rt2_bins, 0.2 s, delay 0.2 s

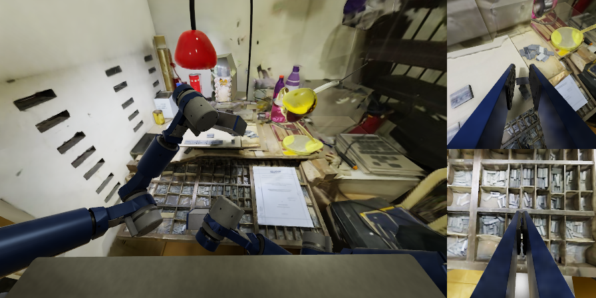R 404 33 -75, 59 0 -80, -1 -100 -1, 1. L 608 -42 164, 58 -40 -71, -52 -85 6, 18. Base. Head 0 42. Camera 113 -2 513, 75 0 -66, 0 -100 -1

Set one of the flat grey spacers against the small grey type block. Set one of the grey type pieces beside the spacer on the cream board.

0 127 124 131 128 128 128 255 130 132 128 126 128 110 209 128 128 128 128 128
